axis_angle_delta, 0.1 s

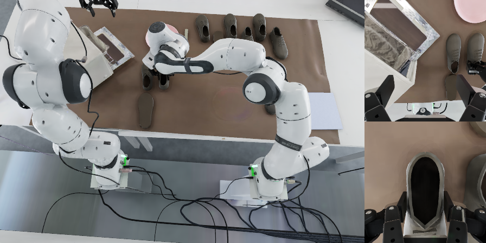R 434 160 39, -9 -2 -100, -3 100 -1, 51. L 555 409 332, -8 -3 -100, 0 -100 3, 88. Camera -180 20 1085, 33 2 -94, 6 -100 0

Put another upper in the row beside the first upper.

right position: 0.1 0.3 -1.0; rotation: 0.22 -0.36 0.90 2.7; gripper: 1.1
left gripper: 8.8
